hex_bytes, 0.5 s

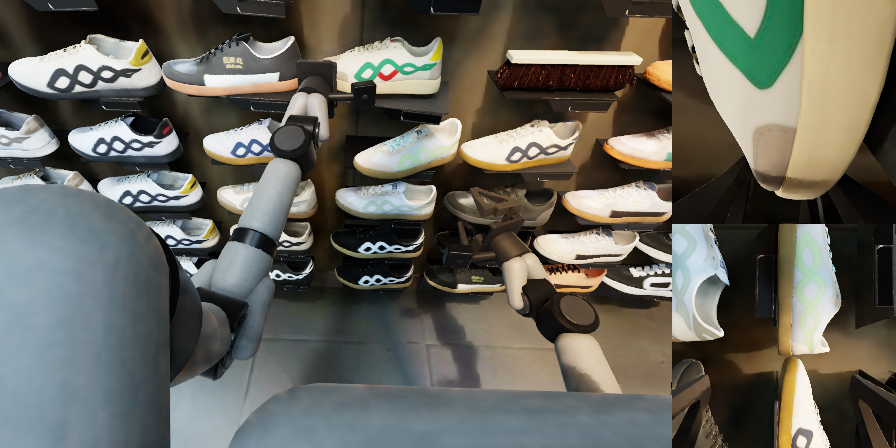R 262 455 463, -34 1 94, -1 -100 0, 88. L -20 281 677, 19 3 98, 2 100 -3, 37. Base. Camera 622, 0 73 68, 100 0 0

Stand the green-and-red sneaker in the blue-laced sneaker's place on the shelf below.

80080080080080080002F80377D7F98377FE7E4BF9800800800
